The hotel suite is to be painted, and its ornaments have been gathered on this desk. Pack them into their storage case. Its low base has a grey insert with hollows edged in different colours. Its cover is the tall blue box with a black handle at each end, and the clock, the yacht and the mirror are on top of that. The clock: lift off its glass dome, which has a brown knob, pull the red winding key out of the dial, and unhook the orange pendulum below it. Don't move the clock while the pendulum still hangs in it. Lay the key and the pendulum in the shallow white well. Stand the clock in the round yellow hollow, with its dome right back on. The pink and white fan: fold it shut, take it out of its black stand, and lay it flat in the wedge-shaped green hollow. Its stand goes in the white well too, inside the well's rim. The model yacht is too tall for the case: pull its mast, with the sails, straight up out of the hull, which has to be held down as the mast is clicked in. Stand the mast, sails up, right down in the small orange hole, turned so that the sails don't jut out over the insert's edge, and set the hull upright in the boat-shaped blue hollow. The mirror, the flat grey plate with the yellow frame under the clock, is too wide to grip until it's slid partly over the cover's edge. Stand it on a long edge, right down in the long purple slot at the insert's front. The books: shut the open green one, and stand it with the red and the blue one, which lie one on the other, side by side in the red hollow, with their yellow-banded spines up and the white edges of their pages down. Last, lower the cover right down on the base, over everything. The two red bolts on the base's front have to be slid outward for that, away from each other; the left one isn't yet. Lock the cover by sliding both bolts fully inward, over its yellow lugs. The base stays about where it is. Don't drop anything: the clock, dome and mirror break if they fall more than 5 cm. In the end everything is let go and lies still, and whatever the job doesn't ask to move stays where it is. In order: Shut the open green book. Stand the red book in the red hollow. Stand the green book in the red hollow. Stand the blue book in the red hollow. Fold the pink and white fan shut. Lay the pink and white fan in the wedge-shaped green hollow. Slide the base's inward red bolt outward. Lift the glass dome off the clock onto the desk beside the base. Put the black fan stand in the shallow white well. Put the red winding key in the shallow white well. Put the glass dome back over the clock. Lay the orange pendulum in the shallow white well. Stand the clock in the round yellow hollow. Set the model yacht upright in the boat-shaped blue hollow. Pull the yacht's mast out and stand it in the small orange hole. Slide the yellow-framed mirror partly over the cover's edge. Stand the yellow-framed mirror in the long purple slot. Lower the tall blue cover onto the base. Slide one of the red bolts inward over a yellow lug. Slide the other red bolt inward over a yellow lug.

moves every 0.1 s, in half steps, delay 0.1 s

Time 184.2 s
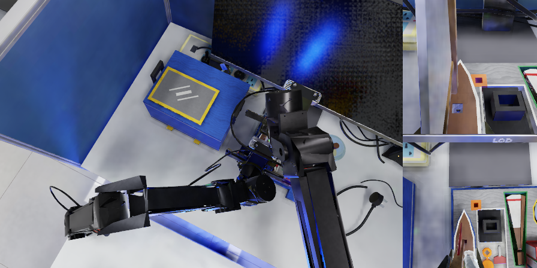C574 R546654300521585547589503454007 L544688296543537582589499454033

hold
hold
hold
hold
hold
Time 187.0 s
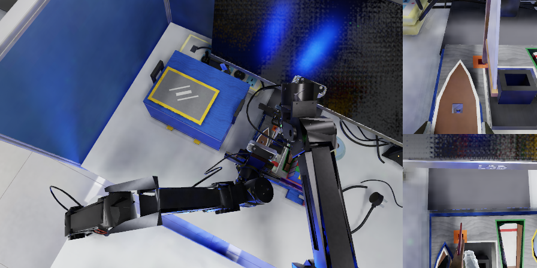C574 R557668310523586545589500454007 L544695296541538583590499456033

R499494503
hold
hold
hold
R502506499 L502500499498500501514
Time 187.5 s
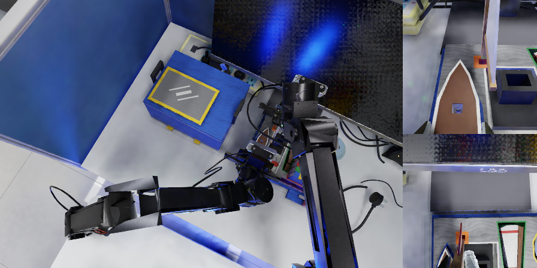C574 R557667310523586546589501454007 L544696296541538583590499456033

R502514499497500499494 L502500499498500501513
R500514500 L502500499500500500509
R500512500
R501512502 L489486477
R499508503 L476470454
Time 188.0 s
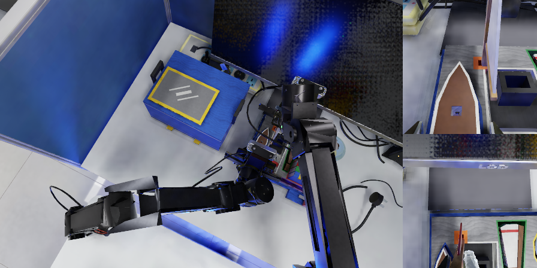C574 R557668310523586546589501455007 L543695295541538583590499456044

R502508504 L473458440
R502508504 L469450449498500501515
R503510505 L461450461495500504515
R501510506 L462452467495498504508
R501510506 L455454489492500506500
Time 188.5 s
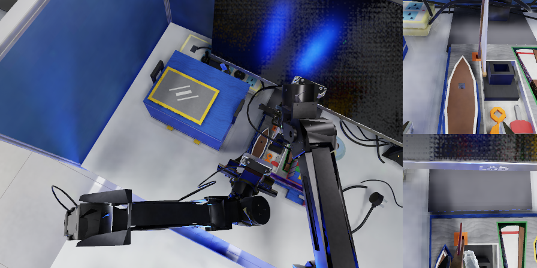C574 R557669311523586546589501455007 L537684284542539582589498455058

R500508504 L444460507487500511500
R500510504 L443460516485502510500
R500512504 L442464519483502510500
R500514504 L442466519482502513500
R500516504 L443466516482504513500
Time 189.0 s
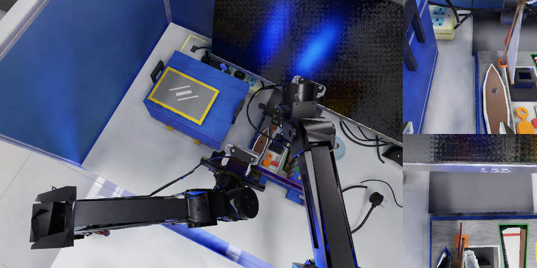C574 R557669311523586546589501455007 L525672287538548579590499457059

R499516503 L444466522481504511500
R501512502 L447468528481504511500
R500510500 L448470530481504511500
R500510500 L448474534484504512500
R500510500 L450478540484506512500
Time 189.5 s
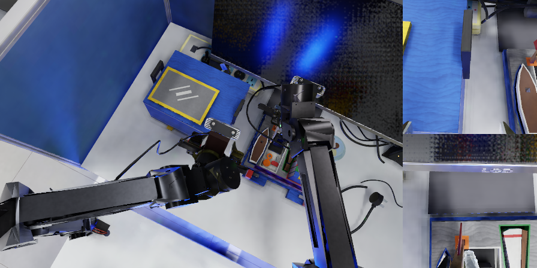C574 R557670311523586546589501455007 L511663295535561571590499457059

R501508502 L453480540482506513500
R501506502 L456484546483508510500
R500504500 L457488549483508510500
L460490550483508510500
L463492551483506510500
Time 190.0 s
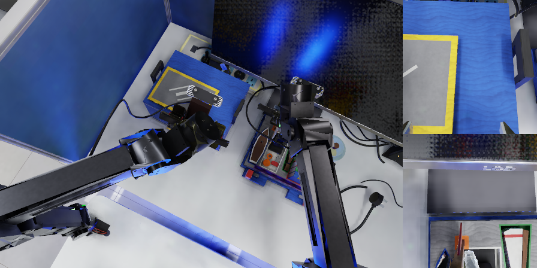C574 R557672311523586546589501455007 L500657308531572562590499456059

L463500551484508512500
L467502547485508510500
L480502527488508508500
L485502520490506507500
L487502519489506505500
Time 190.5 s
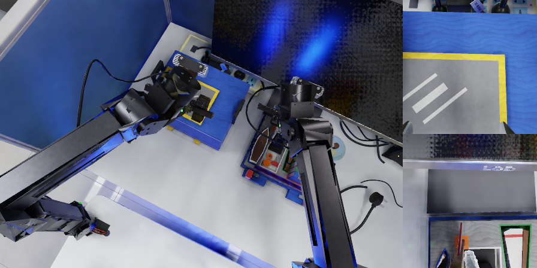C574 R557672311523586546589501455007 L492655320527579555589500455059

L486500522491504504500
L486502518491504504500
L490502511493506503500
L495504507493506503500
L495502507493504503500
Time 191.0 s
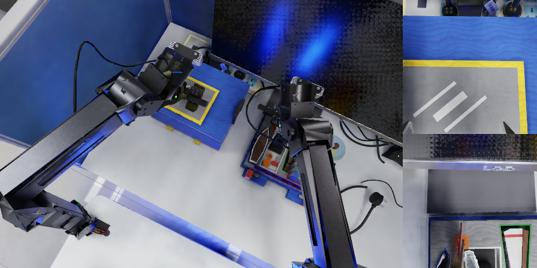C574 R557671311523586545589500455007 L488654326526582551589501454059

L495502507495504503500
L495504507494504501500
L496502506494504501500
L499504503494504501500
L501504497
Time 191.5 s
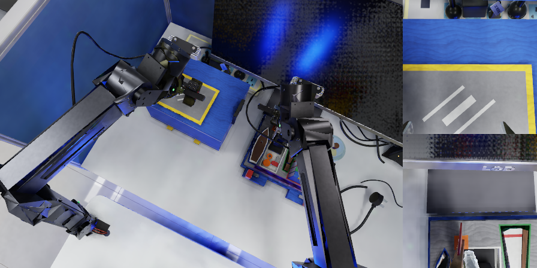C574 R557671311523586545589500455007 L487654328525584549589500454059

L502504495
L504504494
L503504496
L503504496
L503502496
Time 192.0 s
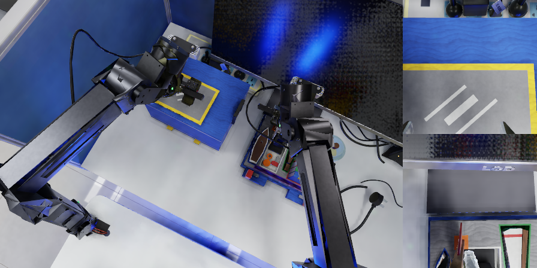C574 R557671311523586545589500455007 L487654328525584547588500453059

hold
hold
hold
R500508500 L513514523
R498516501 L525528548
R501516502 L525528543
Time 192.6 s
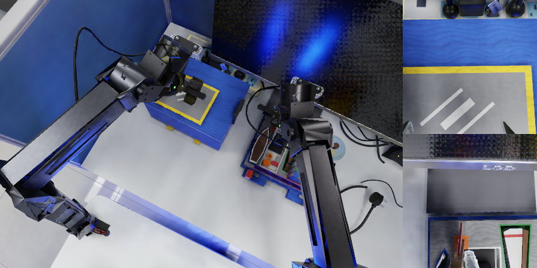C574 R557672311523586545589500455007 L489656330525585546588500452059

R501510502 L524526546
R501506502 L531522554
R501504502 L526522545
R500502500 L522528536
R500504500 L522530536
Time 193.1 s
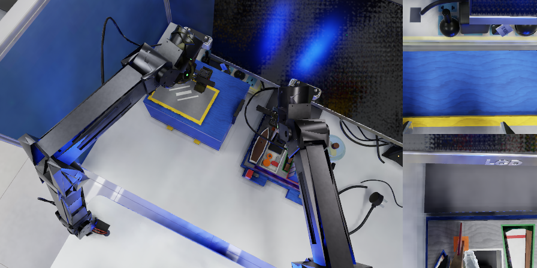C574 R557675311523586545589500455007 L494664341525586546588500453059

R500500500502500499522 L517534525
R501500502502500499522 L508534512
R501500502500500500515 L505522506
L504516505
R497476493 L502510504
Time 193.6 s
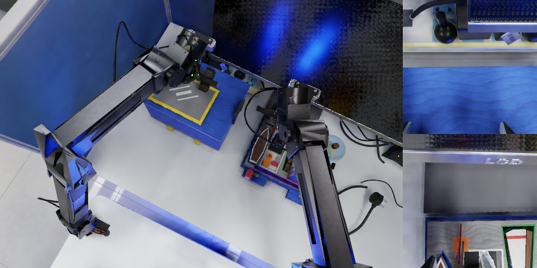C574 R557675312523586545589500454027 L496672345525585546588500452059

R493456486 L501508502
R490442480 L501504502
R491438476 L500506500
R494460483 L493506490
R499486489 L489506481
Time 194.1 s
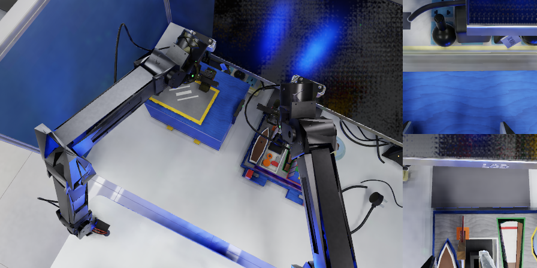C574 R556665309523586546590500455027 L497673346526584547588499452059

R502500495 L482508473
L483506468
L483506468
L483508468
L483510468
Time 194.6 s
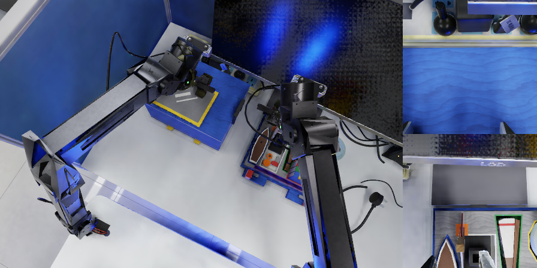C574 R555664308523586545590499455027 L494672341527584548588499452059

L482510467
L482512467496500506500
L481514469496500506500
L485514474495500504500
L483516475494500505500
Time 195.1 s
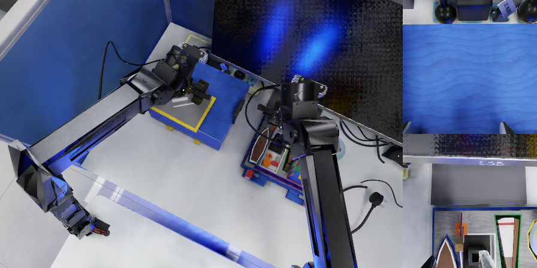C574 R556664308523586545589499455027 L492671336527583549588499452059

L485516474494500505500
L485516474494500505500
L485518474494500505500
L486518476494500505500
L487518477492500506500
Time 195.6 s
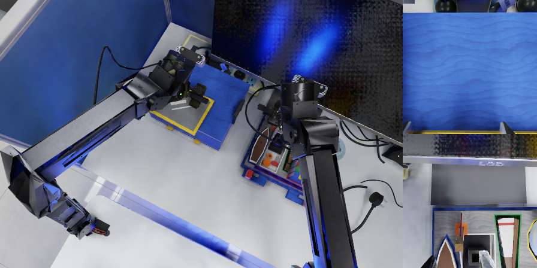C574 R556664308523586545589499455027 L490671334528582550588499452059

L488518479492500506500
L489518481492500506500
L489520481493500508500
L490520483493500508500
L490518483492500506500
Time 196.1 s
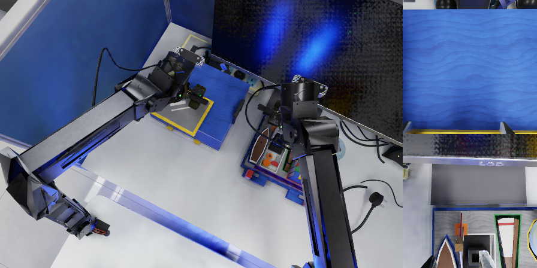C574 R556664308523586545589499455027 L490671333528582550588499452059

L490518485492500506500
L491518486494500505500
L492516488494500505500
L492516488494502505500
L493516490494502505500
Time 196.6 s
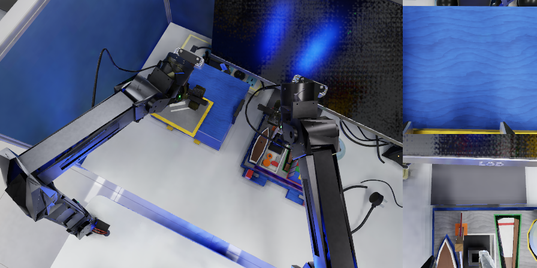C574 R556664308523586545589499455027 L490671333527582550588499453059

L493516490494500505500
R487496482505488491511 L494490492494500505500
R474490464509476482511 L493464495494500505500
R466480467515472480506 L488450479
R471478476515474481500 L486436471505500497500
R479486479510478484500 L484432468508500494500
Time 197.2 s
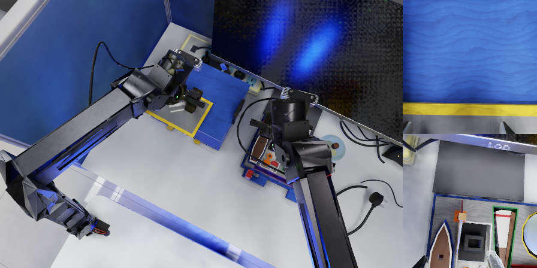C574 R551662301525582551594493466037 L487668328523587543588501452059

R481488478508478485500 L479438466510498493500
R478488477510478484500 L475444461508496494500
R478488477510478484500 L476442459508496494500
R485490487508484489500 L485454478508496494500
R484490485508486489500 L484458477509496496500
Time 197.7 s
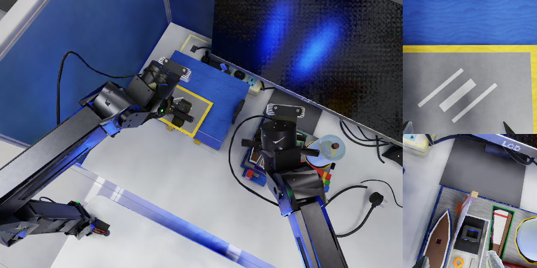C574 R547660294525576560597483481037 L480657315524587543587500451059

R482492480507482488500 L480454468509496496500
R474490475508478485500 L475442457508498494500
R484490485508486489500 L484454477508496494500
R479490479509482487500 L497474499506496495500
R473488467511474481500 L506482513508496494500
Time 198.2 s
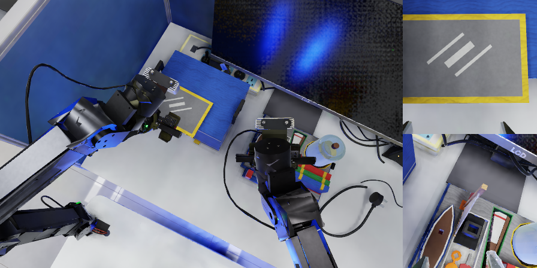C574 R543658289524571567597475492037 L475650305523587543587501451059

R462484458513468476500 L508480516510496493500
R463480460515466475500 L508480516510496493500
R466484461513468476500 L510480515509496491500
R466484461513468476500 L510480515509496491500
R452498488516472472500 L509484514508498494500
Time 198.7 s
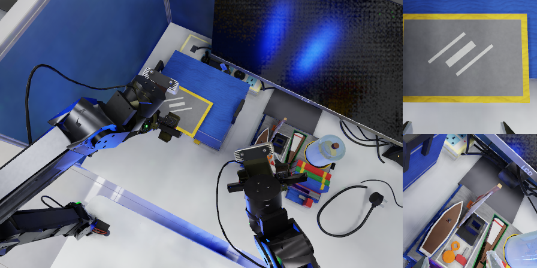C574 R535655277518561577590459512037 L475650306523587544587501451059

R440510513517478467500 L504488509505498496500
R433518526517482467500 L503492505
R433518528519484466500 L502496504
R434516529520484468500
R433516528520484468500
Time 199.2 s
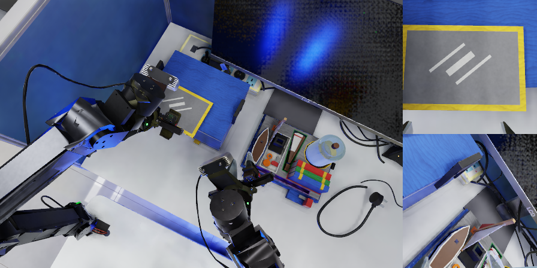C574 R521659280517547587573435520037 L476648307525585547588501452059

R433514528520482468500
R433514526521482465500
R433512526521482465500
R432512524520484468500
R432512524520484468500
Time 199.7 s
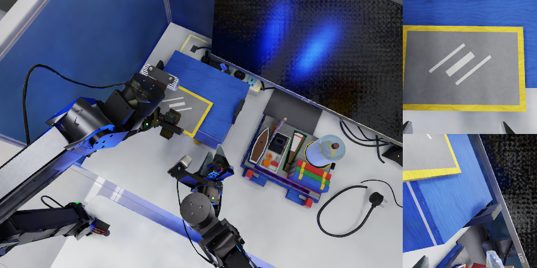C574 R505664286515530594550415519037 L476648307525585547588500452059

R432512524520482468500
R430508525522482467500
R429506523522482467500
R455500513515488480500
R461498512515488484500
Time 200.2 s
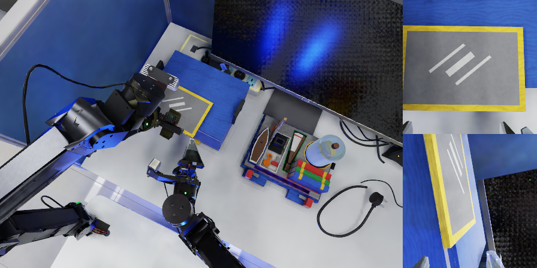C574 R490670291508515599523404512037 L476648307525585547588500452059

R456500515515488484500
R451510513513486481500
R465502506509490487500
R471498505508490489500
R471500505509492491500
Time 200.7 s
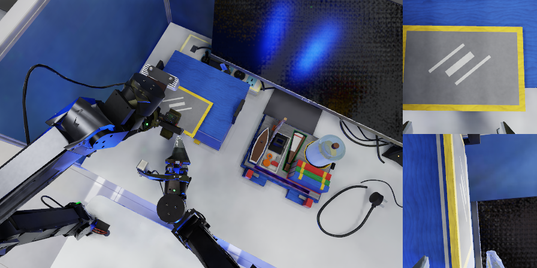C574 R483671294503507600510401506037 L476648307525585547588500452059

R471504505507490492500
R475502503505490493500
R478498504505492493500
R477502502505492493500
R477504502505492493500
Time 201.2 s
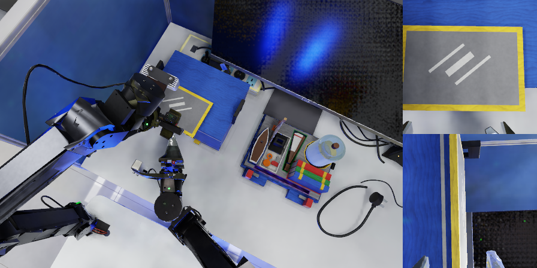C574 R479672296500503600503400503037 L476648307525585547588500452059

R477502502506492495500
R482498500505494497500
R488498497504494498500
R490496498
R492498497
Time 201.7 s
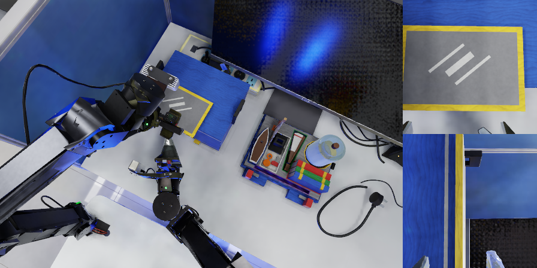C574 R477673296498501600499400501037 L476648307525585547588500452059

R492498497
R492498497
R495500498
R497502499
hold
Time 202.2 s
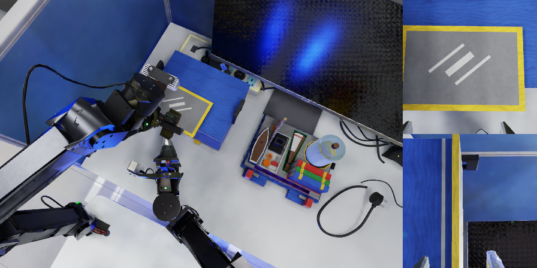C574 R476672296497500600500400500037 L476648307525585547588500452059

hold
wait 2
R499500525500502500500
R498500552
R501502562500504500500
R504504558
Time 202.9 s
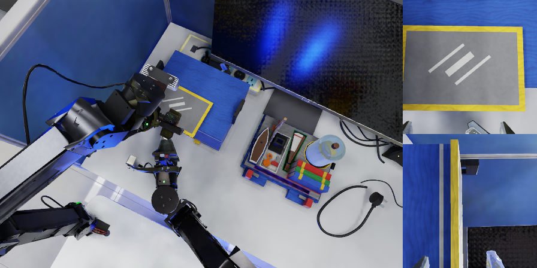C574 R475672302497499600500400499037 L476648307525585547588500452059

R501504544
R498502532
R500500522
R501500515
R501500511498502501500
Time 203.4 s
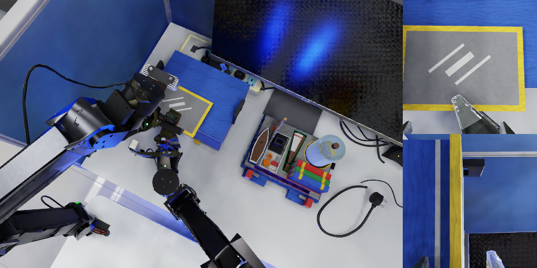C574 R476673310498499600500400499037 L476648307525585547588500452059

R500500509
R501500506498502501462
R504500503498502501462
R504500503498502501477
R504502503497502499494
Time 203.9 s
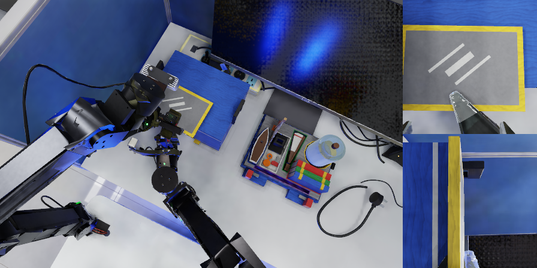C574 R475673311498500600500400500007 L476648307525585547588500452059

R504500503498502501494
R504500503500502500494
hold
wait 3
R493484486
R486470471
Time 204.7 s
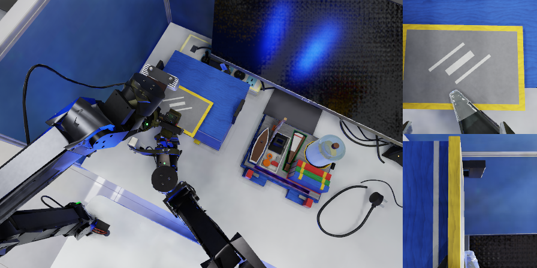C574 R475673312499500600500400500007 L476648307525585547588500452059

R486462447496500502494
R488454430495496504494
R495454434499498507494
R515464439495498509494
R533476440491498509494
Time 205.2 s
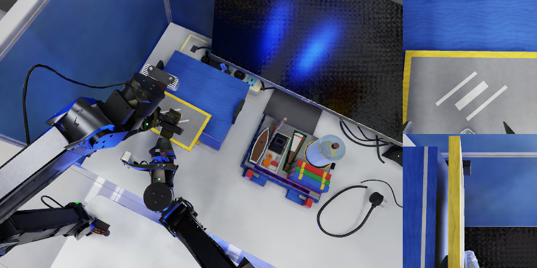C574 R474667299498505600500400505007 L476648307525585547588500452059

R542474440490500511494
R541474438488498512494
R541480438486498513494
R543482442486496513494
R547490446478496515494 L491510518511500495478
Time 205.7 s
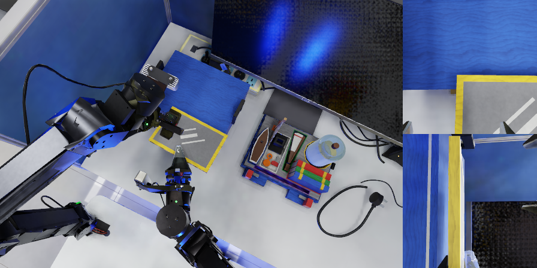C574 R485663285498516599507402516007 L476648307525585547588500452059

R551494449473494518494 L482518536522500490478
R540498463478496515494 L483512535523502489488
R540506467475496517494 L484508541529502486500
R548508466469494519494 L480514550532502484500
R556506464464494522494 L478518555536502483500
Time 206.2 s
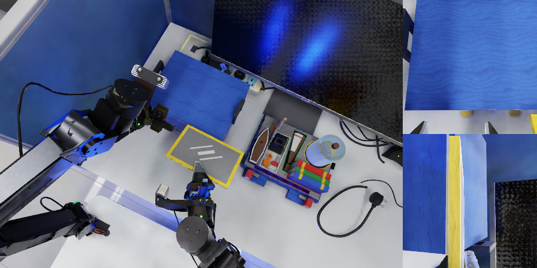C574 R497661275493535594518408535007 L471653314531574559588500453038

R556510464464494522494 L479514557538502482500
R552512464464492522494 L479510557540504481500
R552508466464492522494 L479510557540504481500
R555506467466492521494 L480508554538504482500
R558506468468492520494 L480504552538504482500
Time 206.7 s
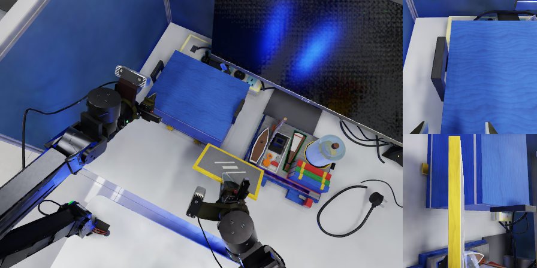C574 R513664267483558580531427560007 L463661327539552576589500454038

R538502477477494516494 L489498537529504486500
R537502480482492513494 L499492516516502492500
R549502481484492512494 L504488505509502496500
R562500481486492511494 L504494500
R558502483487492511494
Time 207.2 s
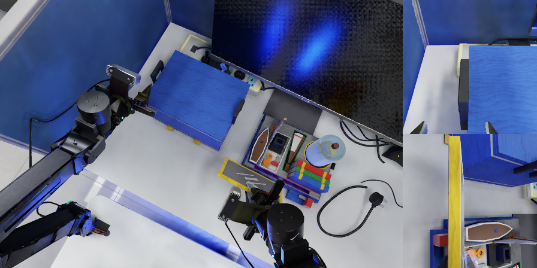C574 R529666262476570567540444573007 L460661333542537583589500454038

R557504486491490509494
R558502487493490508494
R556504491495490507494
R544508494495490507494
R531510496496488506494
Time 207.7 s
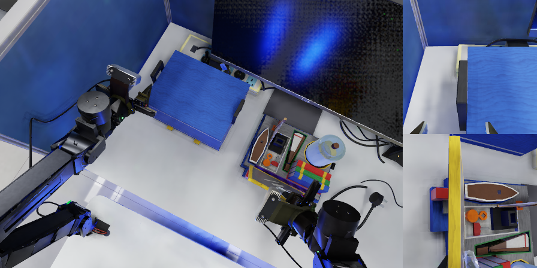C574 R546668259472575560543454578007 L461661333543537582589500454038

R523504498498490505494
R511500499500490504494
R500504504502492504494
R494508510503492505494
R494510512504494505494
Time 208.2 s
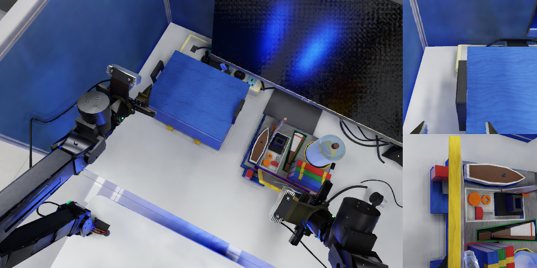C574 R552671258470577556542458580007 L461661333543537582589500454038

R494510510504494505494
R494508510504494503494
R494508510504494503494
R494508510504494503494
R493504508504494503494
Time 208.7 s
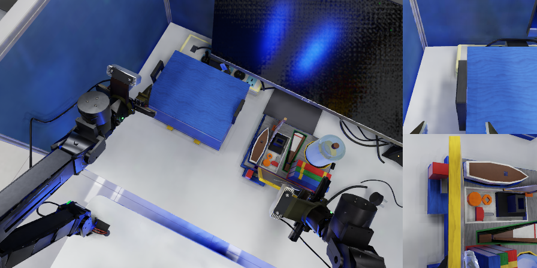C574 R553674260469577556542458580007 L461661333543537582589500454038

R492500506506494504494
R491498504504494505494
R490496503504494503494
R490494503504494503494
R490494503504494503494
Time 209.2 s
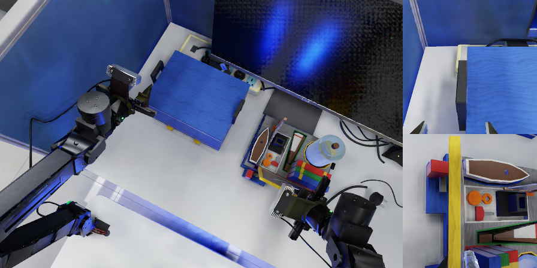C574 R554675261469577556542458580007 L461661333543537582589500454038

R492494502504496503494
R496496502
hold
hold
hold
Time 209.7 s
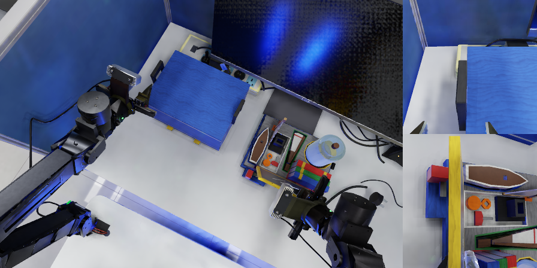C574 R553674261467575557541457580007 L461661333543537582589500454038

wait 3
R497506499
R497510499501498502494
R496510497
R496508497
R496506495
R497502493
